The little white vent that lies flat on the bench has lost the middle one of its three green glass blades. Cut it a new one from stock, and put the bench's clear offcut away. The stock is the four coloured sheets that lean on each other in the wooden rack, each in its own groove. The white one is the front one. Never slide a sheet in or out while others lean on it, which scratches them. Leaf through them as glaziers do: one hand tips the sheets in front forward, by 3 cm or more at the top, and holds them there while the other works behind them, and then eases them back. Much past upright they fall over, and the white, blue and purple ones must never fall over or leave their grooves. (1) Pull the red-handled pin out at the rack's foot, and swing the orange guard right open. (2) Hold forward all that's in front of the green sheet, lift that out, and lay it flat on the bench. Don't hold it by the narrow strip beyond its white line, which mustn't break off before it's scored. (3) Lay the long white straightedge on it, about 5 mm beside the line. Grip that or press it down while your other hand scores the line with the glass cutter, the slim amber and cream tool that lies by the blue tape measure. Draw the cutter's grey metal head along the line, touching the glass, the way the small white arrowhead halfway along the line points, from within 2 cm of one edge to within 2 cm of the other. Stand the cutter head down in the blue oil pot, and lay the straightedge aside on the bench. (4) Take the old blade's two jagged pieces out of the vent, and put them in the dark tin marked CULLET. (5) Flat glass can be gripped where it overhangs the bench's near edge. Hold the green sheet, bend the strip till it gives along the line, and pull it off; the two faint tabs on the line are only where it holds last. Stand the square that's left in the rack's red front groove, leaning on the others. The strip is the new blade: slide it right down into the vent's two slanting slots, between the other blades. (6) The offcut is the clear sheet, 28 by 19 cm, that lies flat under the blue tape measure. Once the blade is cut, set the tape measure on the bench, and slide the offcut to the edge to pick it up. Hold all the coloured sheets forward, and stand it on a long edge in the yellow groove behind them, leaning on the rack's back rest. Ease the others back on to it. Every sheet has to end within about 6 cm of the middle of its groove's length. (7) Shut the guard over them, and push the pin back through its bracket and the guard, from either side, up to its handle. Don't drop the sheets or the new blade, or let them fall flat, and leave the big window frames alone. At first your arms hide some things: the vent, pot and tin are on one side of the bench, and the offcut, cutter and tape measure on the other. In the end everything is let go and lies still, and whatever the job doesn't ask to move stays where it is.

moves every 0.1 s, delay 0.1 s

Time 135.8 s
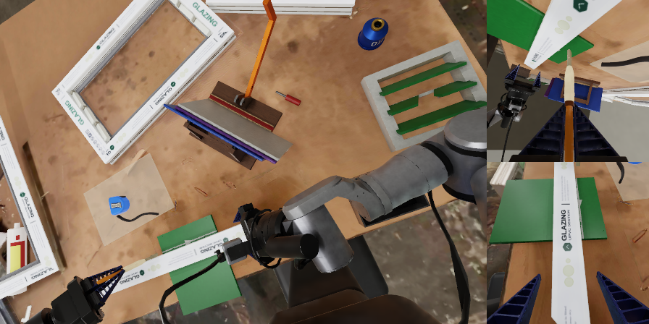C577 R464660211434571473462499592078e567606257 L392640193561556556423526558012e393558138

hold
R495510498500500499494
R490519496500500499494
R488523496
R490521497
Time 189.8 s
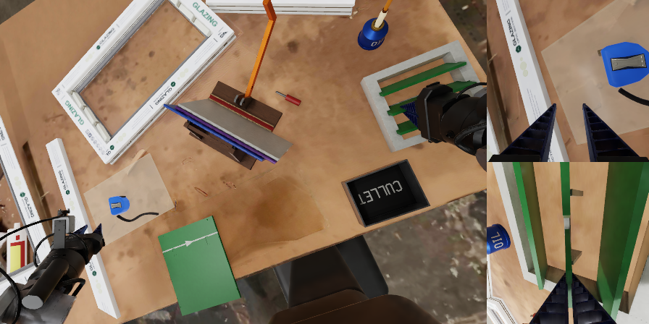C577 R567663293483587547529550418007e614605205 L349662214464582545593537506039e392553146

R501491496 L516501492498505503500
R502488493 L518498488499507506500
R503482490 L528498482499510507500
R503483490499500500494 L529500479498509506500
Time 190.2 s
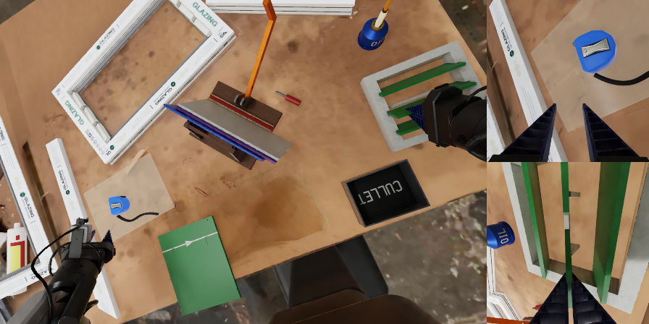C577 R568658290482587547529550418007e617603203 L357661210463580547589545495039e393549143

R503483485496499501495 L528499478499509506500
R503482481493498502495 L529498476499510506500
R504482480493498503495 L530499474498509506500
R501484477492497503495e504493496 L529498475499509506500
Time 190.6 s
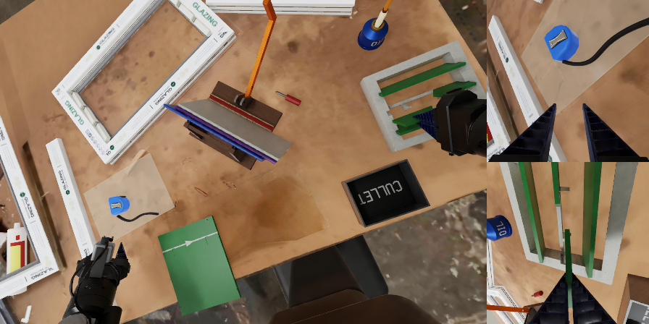C577 R568651283479589539529544415007e619598201 L368660202462576552582554482039e395545140

R498487473491496504495e503495497 L529498474500509506500
R496487473491496504495 L528499473500509506500
R499493484495498502495 L517500482500505503500
R495495484495498502495 L517500482500504503500
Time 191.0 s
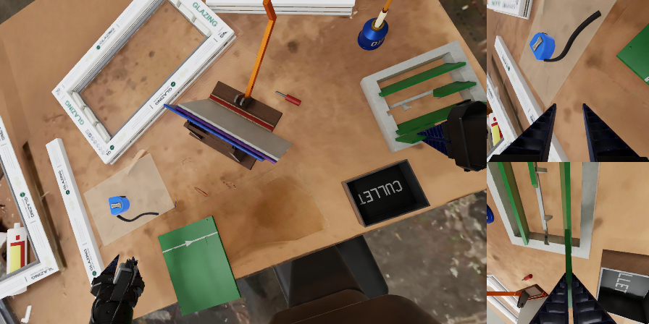C577 R567646272472592527531535412007e621595200 L380659193462572558574561472039e396544138

R490495475491497504495 L522496479501508506500
R489493470490496504495 L529499472500509505500
R494496483494498501495 L516500481499504503500
R492499483494498501495 L516500481500504503500
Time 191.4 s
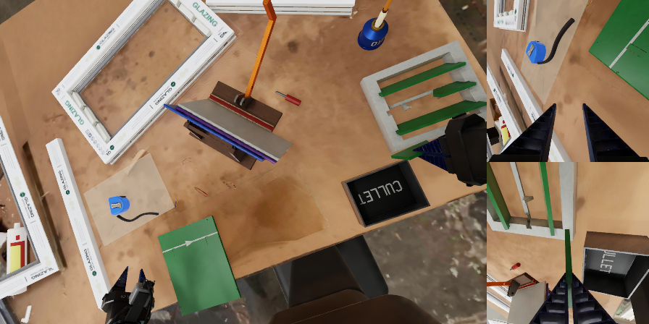C577 R564643263466593515533527409007e622594200 L388657186463569563566567466039e396546137

R485500476491497503495 L522497479502508505500
R482500472489496503495 L526499471500508505500
R490500483493497502495 L514500481500504503500
R490505486494498501495e503494504 L515501481500505503500
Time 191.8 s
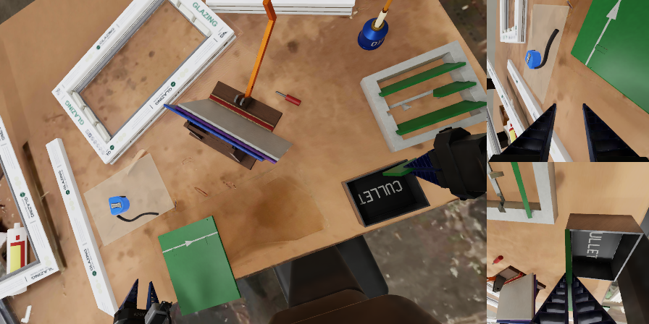C577 R558643254462593503535517408007e622593201 L397656179466565568558571461039e396551134

R486509482492499502495e503495505 L521498478502509506500
R484511478491498502495 L525500470501509506500
R489515485494499501495 L524500471501509505500
R492518493 L525501472502509505500e508519480
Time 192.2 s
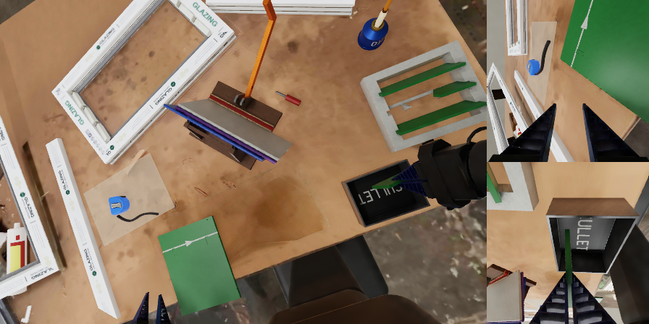C577 R553647248460591493537508407007e623592203 L406655171470560574548577458039e396557130

R494520495498500500495 L526501472502510506500e511519477
R496512497 L514501481501505504500
R496514498 L515504483502506503500
R495520499 L523504482504510505500
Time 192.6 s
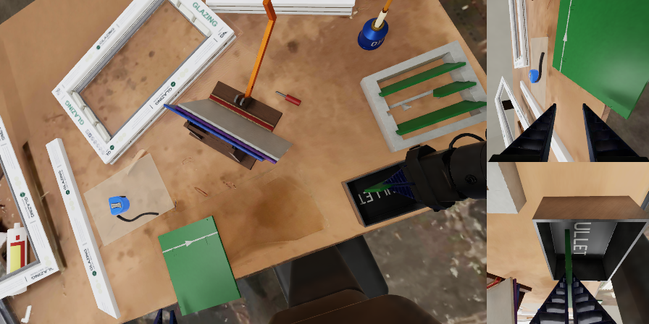C577 R551654246460591491537506407007e621595203 L415655163475555580538581456039e400565124

R495522497 L525507477503511505500
R497512498500500501521 L525511481504511504500
R499503499500500500521 L525515485504512504500
R501501500500500500516 L523514487504511503500e516518485
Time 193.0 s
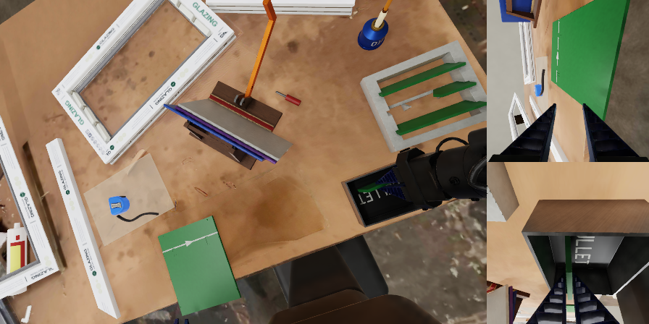C577 R550660246460591491537507407018e620597202 L426658156485548586526586457039e404574118

L516515493503508502500e513514488
L510516498502506501500
L508513502503505501500
L506510501502504501500
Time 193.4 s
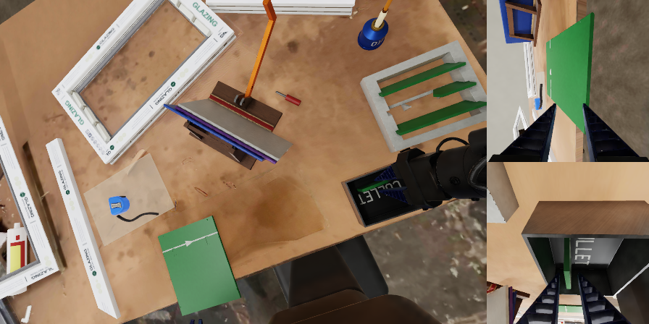C577 R550660246460591491537507407026e620597202 L433663154494543590520589459039e409581115

L505508501502504500500
L504507501501503500500
L503507501501502501500
L503506500501502501500
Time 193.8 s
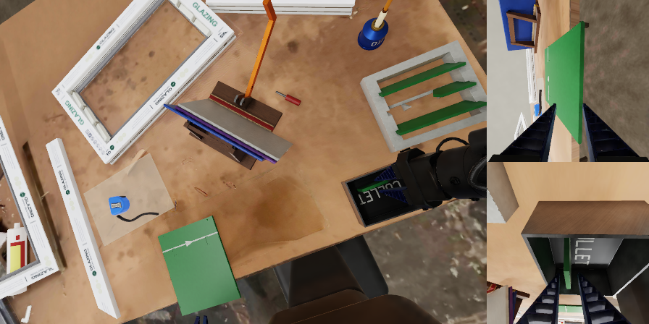C577 R550660246460591491537507407026e620597202 L436666155498541591518590460039e411585114

L503506500501503501500
L503505501
L502504501501502500500
L500503500
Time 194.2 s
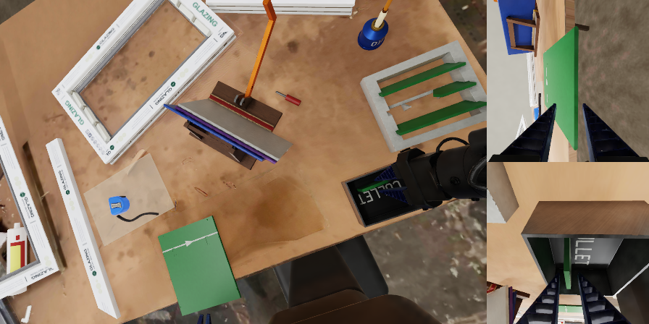C577 R550660246460591491537507407026e620597202 L437668155500539592517591461039e412587114

L498502499e503498496
L499500499e502497496
L499501498
hold
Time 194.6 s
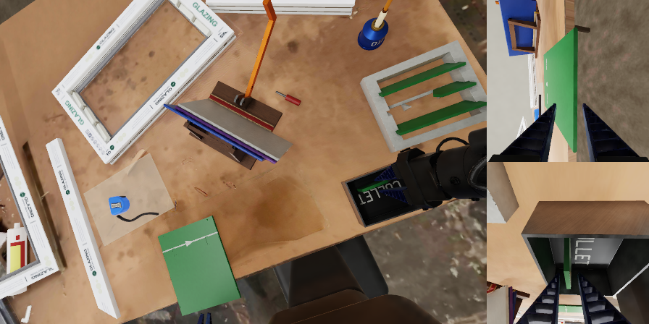C577 R550660246460591491537507407026e620597202 L437669156501539592517591462039e412587114

hold
L499505508
L499509517
R504486504501500499500 L499509523
R508472509502500498500 L500509523
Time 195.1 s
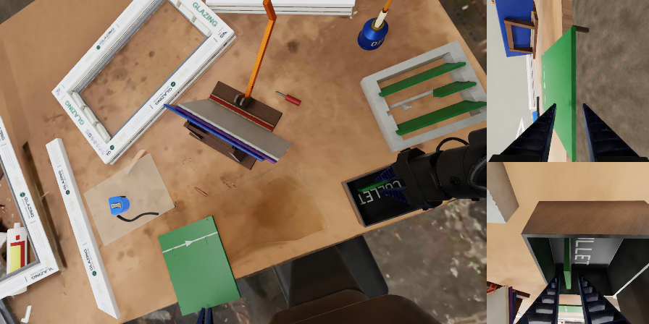C577 R550659246460591491537507407026e620597202 L437671160502539592516591461039e412588115

R506480509503500499500 L500505514
R511491516505500498500 L499498508502499501484
R518495524506501498500 L499495506503500502484
R520495526506501498500 L499495507504500501491
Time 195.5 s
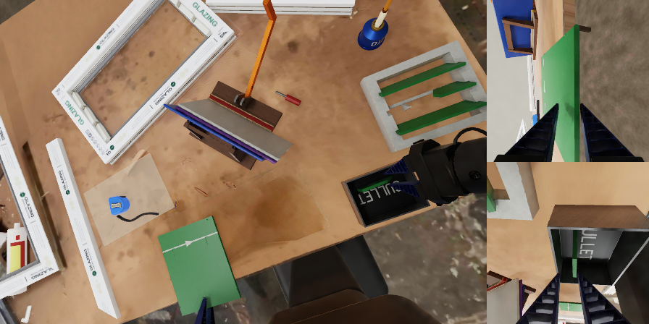C577 R554652251462592496537511408026e622594203 L437672165501538593516591462028e411589116

R520496527507502497500 L499490505504500501494
R521496529508502497500 L499487503504500502494
R522496530508502497500 L499485501504500502500
R515497519505502498500 L499491500
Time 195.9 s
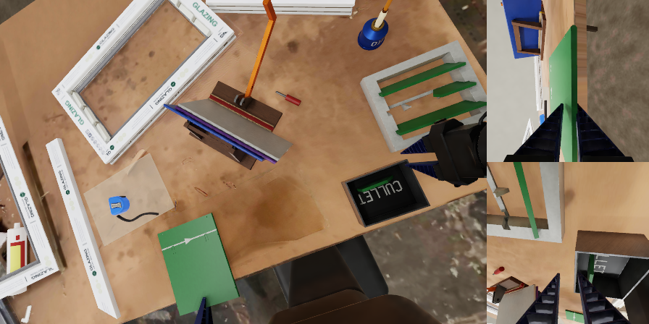C577 R562651262465593506536519409026e623592204 L437668167500533594514594467019e411589116

R514497520506502498500e498504499 L499490500502500501495
R519497526508502498500e498505499 L499487501503500501495
R522496530509502498500 L498485502504499501500
R514497520505502499500 L498491501
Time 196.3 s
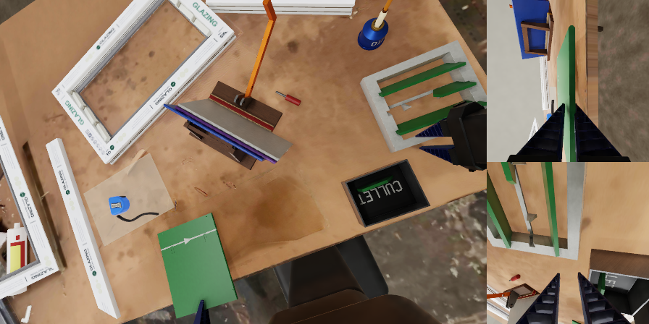C577 R570650271468593516534527410026e622593204 L437664167500529596513595471015e411588116

R513499519505502499500 L499491502502500501494
R519499526508502498500 L498487503502500501494
R523499530510503497500 L498484503502500501500
R514499519506503498500 L499490502
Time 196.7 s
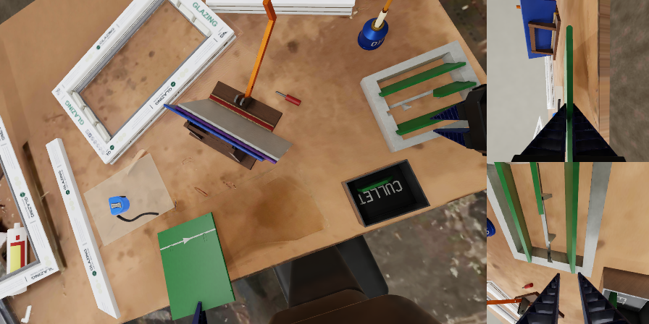C577 R577649281471592526533535412026e622593204 L437659168499526596511596474009e410586115

R514502517505503498500 L499496501501500500492
R521504523508503497500 L499499500501500500492
R523506524508503497500 L499500500500500500493
R515504517505502499500e495509500 L499501500500500501493e503497495
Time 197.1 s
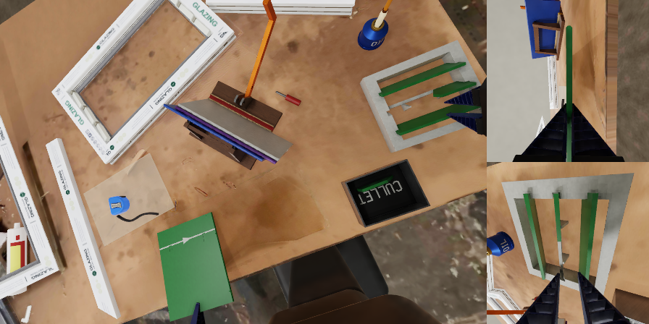C577 R584650289476590536531542415026e621595203 L437658168499525597511596475007e410585115

R512505513504502499500e495509500 L500501500500500501493e503496495
R513507511504502498500 L500501499
R512508510503502498500 L499501498
R509507508502502498500 L499501498
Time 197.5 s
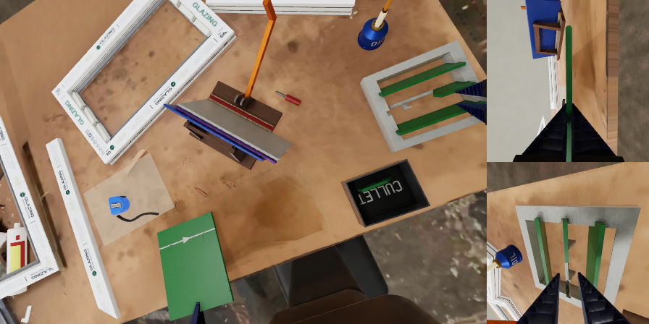C577 R590653294479588542530546417027e620597203 L437658168499524597511596476007e411585114

R506505507502501499500
R504504505502500499500
R504504504
R504503504502501499500
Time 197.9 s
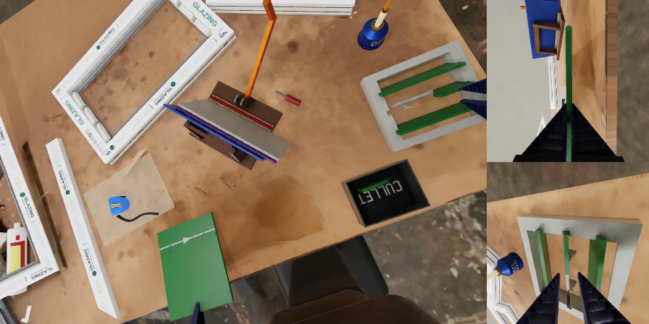C577 R593655297482588544530548417027e619598203 L437658168499525597511596475007e411585114

R504503505
R503503504
R503503504501500500500
R501501503
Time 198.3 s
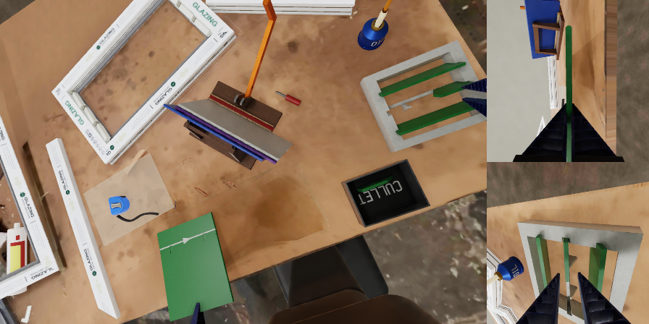C577 R595656298483587546529549418027e619599203 L437658168499525597511596475007e411585114

hold
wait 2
R498507505
R497512508
R496513507
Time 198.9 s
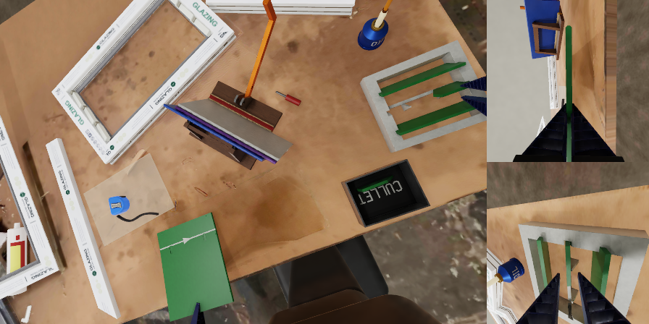C577 R595658300483587547529550418027e619599203 L437658168499525597511596475007e411585114

R497508505
R498507504
R498507504
R498506503
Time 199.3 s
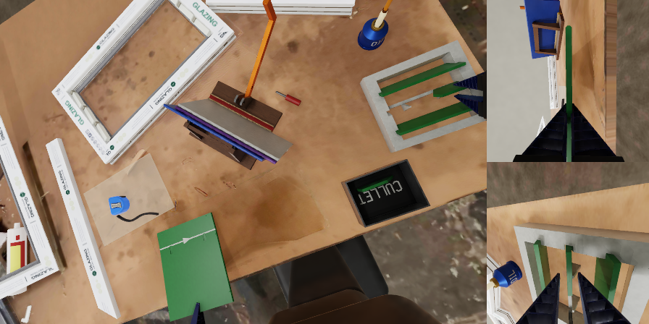C577 R594662302483587547529550418027e617601206 L437658168499525597511596475007e411585114

R499505503
R499505503
R499506503
R499505503
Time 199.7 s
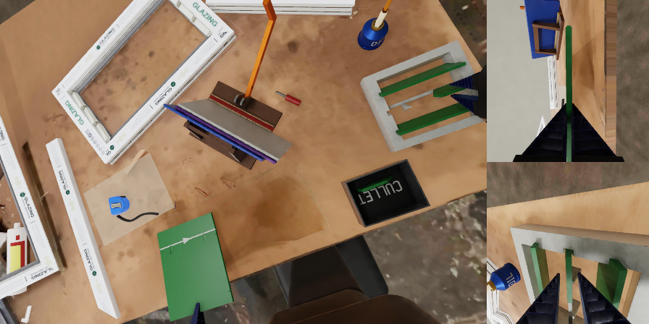C577 R594664303483587547529550418027e617602207 L437658168499525597511596475007e411585114

R499502502
hold
R500500500500500499474
R500500500500500499474
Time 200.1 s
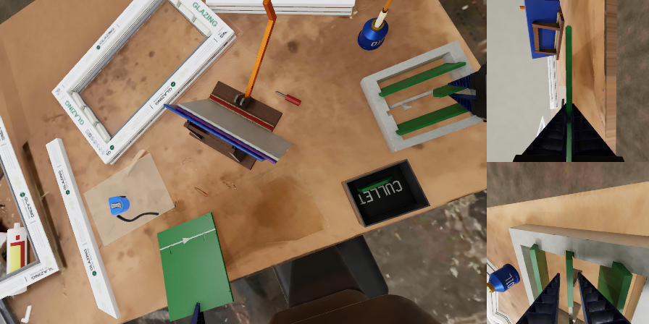C577 R594665303483587547529549418020e616603207 L437658168499525597511596475007e411585114

R499500500500500500487
R499500500500500500495
R499500500500500500495
R499500500500500500495
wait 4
R501488493 L501488505501502499494
R504476486 L502476510502503499494
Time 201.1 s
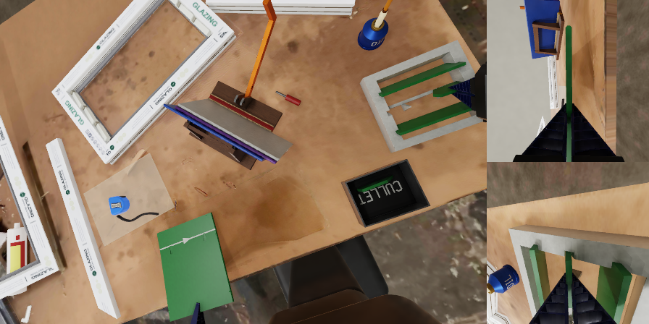C577 R593664303483587547529549418007e617602207 L436657168499525597511596475007e410584115

R507472485 L508478517506508498494
R506474485 L513486520509512497494
R496480479498497501495 L512492520509513498494
R488485473496495502495 L511494518508512498494
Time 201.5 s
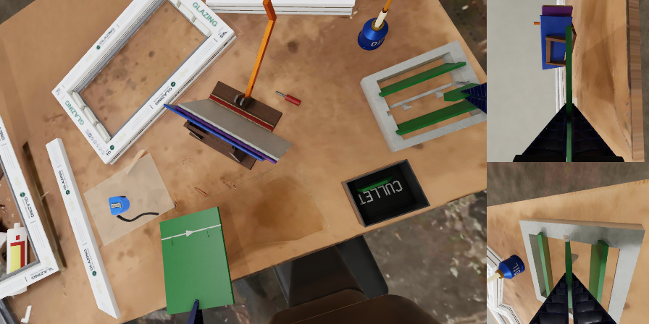C577 R594654296482587546530549418007e619598202 L439651174512517598511598481007e406581118

R484488471495495502495 L511494518508512499494
R482490471494496503495 L512493518508511499494
R480491472493496503495e500499493 L512492519507511498494
R480491472493496503495e499500495 L512491518507511498494
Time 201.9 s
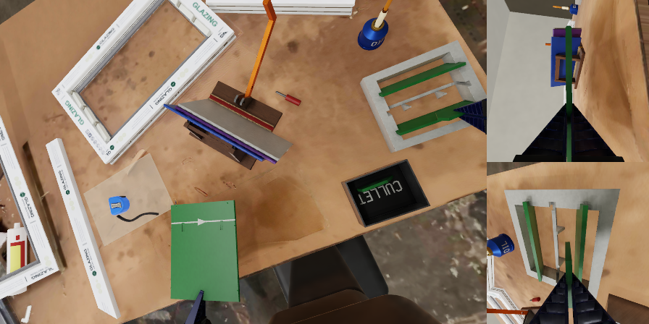C577 R586650284476590537533543416007e621595197 L444649181528508596510599489007e404583122

R487493484496498502495 L508493512505507499494
R488495483495498502495 L508493512505508499494
R483494476492498503495 L512491516506511498494
R480492472491498503495 L513489520507512499494
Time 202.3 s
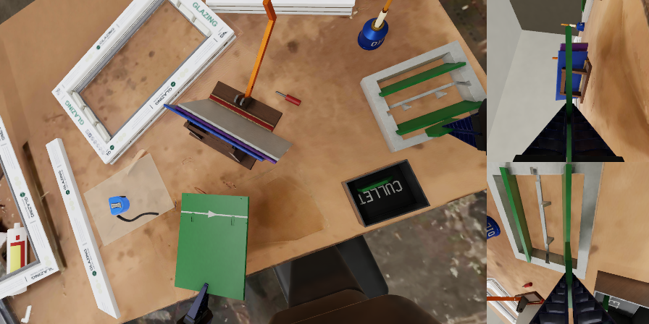C577 R579648275470591527534537414007e621595197 L447646187540500592512599494007e402584125

R488495483495498502495 L509492513505507500494
R488496482494498502495 L509490513505507499493
R483496475491499503495 L514488516505510498494
R480496471490498503495 L515485520506512498494
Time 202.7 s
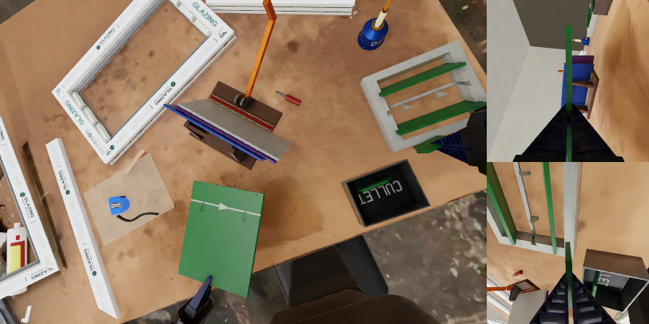C577 R572645266466592517535529411007e621594197 L451643192551495586512599499007e400585129

R488498481493498502495 L510489513505508498494
R488499480493499502495 L509489513505508499494
R484500474490499503495 L513487515505510498494
R481500469489498503495e505490501 L514484519506512498494
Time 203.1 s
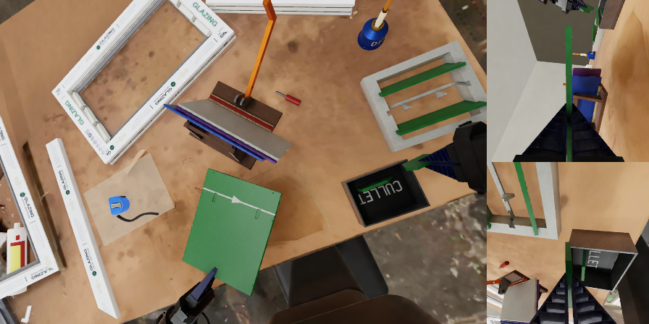C577 R565645257462592505535519408007e622593198 L455640198562489577514599503007e398585134

R488500481493499502495e506488500 L510488512504508499494
R489503480493499502495 L510488513505508499494
R485506473491499503495 L514486515505511498494
R482507468490498503495 L515483519506512498494
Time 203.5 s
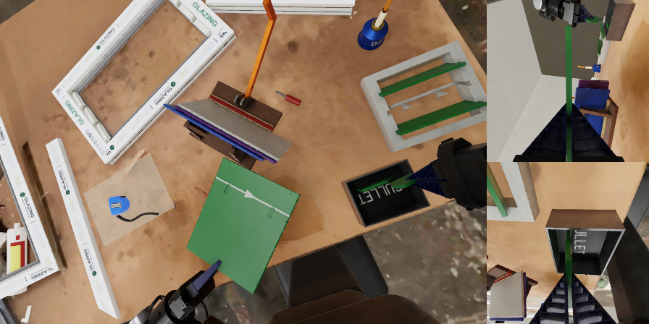C577 R559645247458590493536510407007e623591198 L460635204572484568516598506007e396585139

R490504480494499502495 L509489511504507499494
R494514491 L513485513505510498494
R494526494498500500495e497505498 L519480518506517498494
R495518494e499503500 L512483516506512499494
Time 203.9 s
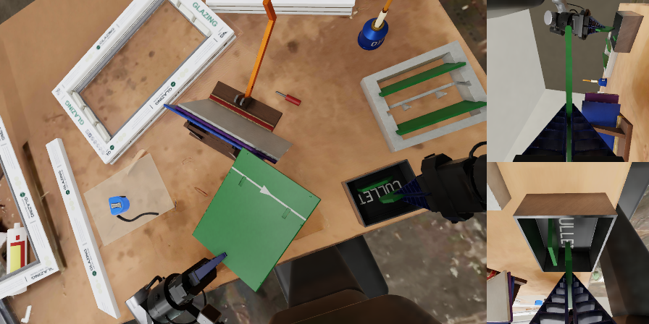C577 R555650240456589486537504407007e622593196 L464630210581479554520598508007e395586146

R496520497 L510485514505511499494
R496527499 L514484514504514498494
R496521497 L512484514505511498493
R498508499500500500521 L510486510505511499493
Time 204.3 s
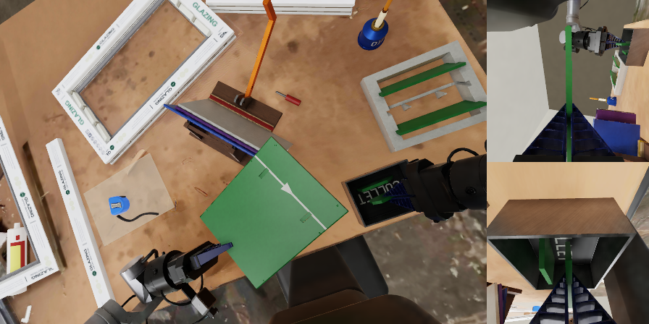C577 R553660238456589485537502407007e621595196 L469625216589475538523597510007e394587155

R500501501501500500521 L511486509504512499494e500499530
R501500501500500500515 L510485511505511499494e501498531
L507492506503508499494
L506493504502506499493
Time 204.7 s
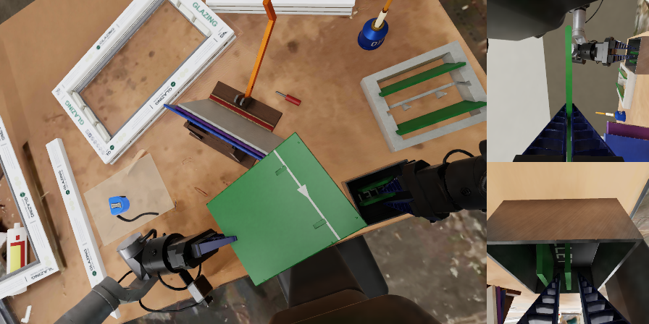C577 R552661238456588485537503407026e620596196 L472620220593473523525596512007e394587165

L506493503502507499494
L505491504503507499494
L504493503502505499494e502495518
L504493503502505499494e502494518
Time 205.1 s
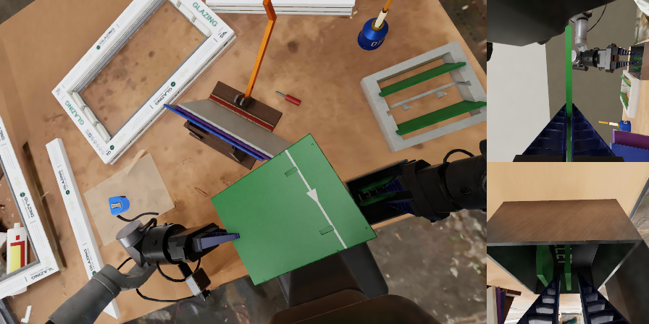C577 R552661238456588485537502407026e620596196 L474618222595472515526596512007e395587170

L505494502501505499494
L505494503502505499494
L504495502502504500494
L503496501
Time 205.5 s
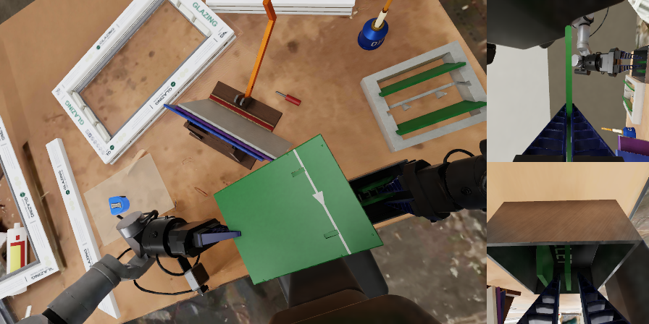C577 R553661238456588485537502407026e620596196 L475616223595472509527595512007e395586175

L501498500e501497506
L501498499e501497506
L501497499
L502497499
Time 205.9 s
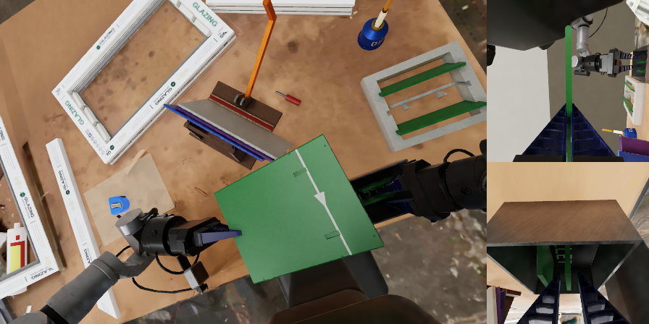C577 R553661238456588485537502407026e620596196 L475616223596472508527596512007e395585177

L502497499
L501498500
L501498500
L501498500
L501497500
L501497500
L501497500
L501497499
L501497499
L501498499
L501499500
L501499500
L501499500
L501498499
L501498499
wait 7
R499486500502498502500
R499472499504496503500
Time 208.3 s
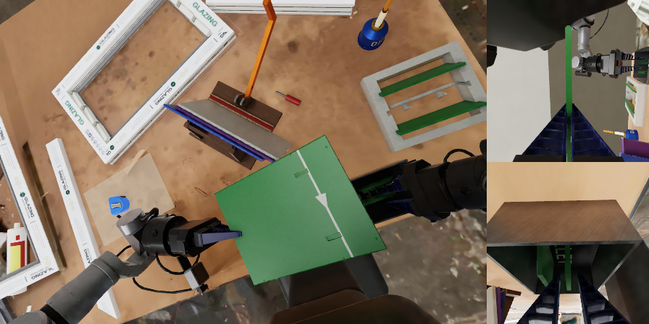C577 R552660238455588485538503407026e620596195 L476615223596472507527595512007e395585177

R498479498507493505500
R497491497509491507500
R496496496510491508500
R496496496511489509500
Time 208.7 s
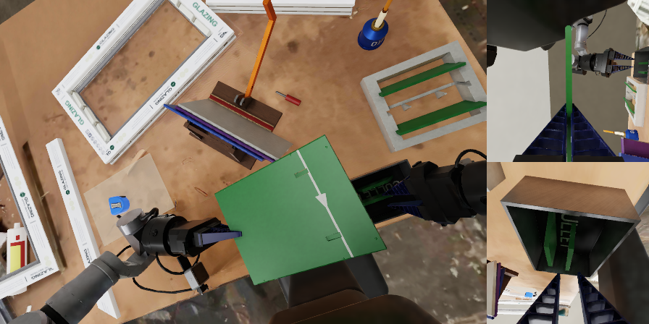C577 R551653238449586489547517414026e621594191 L476615223596472507527595512007e395585177

R497493497511489509500
R498491498511490509500
R499488498511489510500
R501486498511489509500
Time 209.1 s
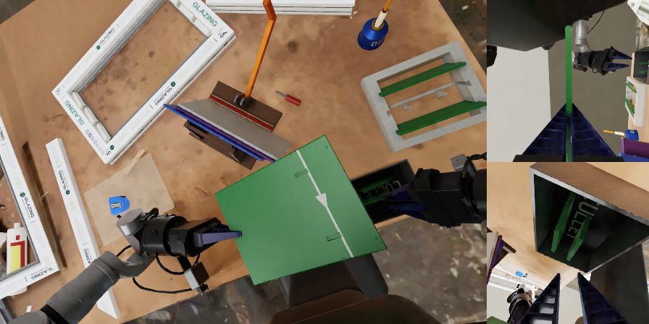C577 R550649236439579493558538428026e619594185 L476615223596472507527595512007e395585177

R503482499511489509500
R502479499511489509500
R503475500511489509500
R502471501510488509500
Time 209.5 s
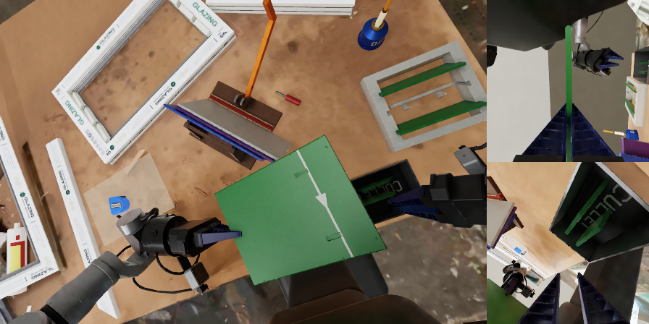C577 R550641235429570493562557447026e618594182 L476615223596472507527595512007e395585177

R501467504510488509505
R499464505511488509505
R496463507510487510500
R492463508509487510500e512490527
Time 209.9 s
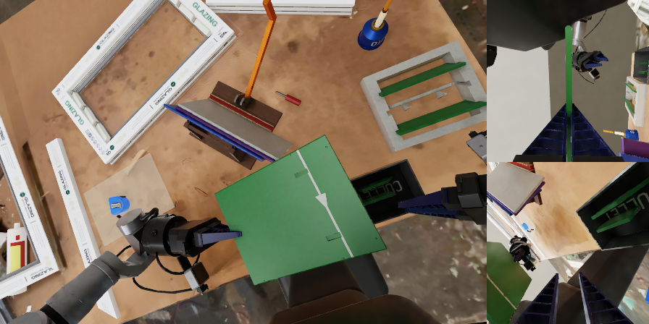C577 R550626236421561489561573468030e619594187 L476615223596472507527595512007e395585177

R488464510509487511500e512488531
R485466510508487511500
R480470511507486511500
R477472511507486511500
